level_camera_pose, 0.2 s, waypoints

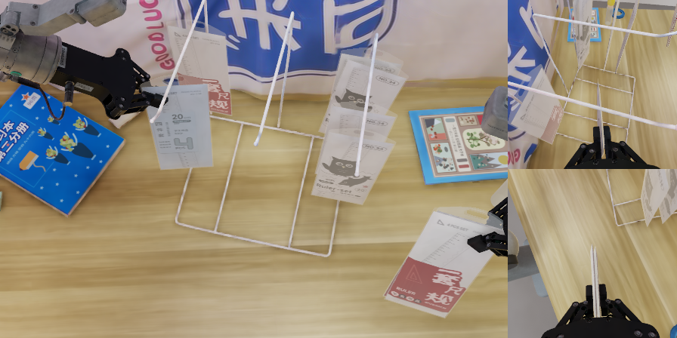R 250 606 182, -53 84 -7, 31 27 91, 7. L -122 632 374, 78 63 2, 9 -7 -99, 4. Camera 884, 0 92 40, 100 0 0
R562652295447584493531527591007 L469658344578563502509493401004

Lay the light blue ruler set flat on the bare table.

R562652295447584493531527591000 L467656334577564501509491401000
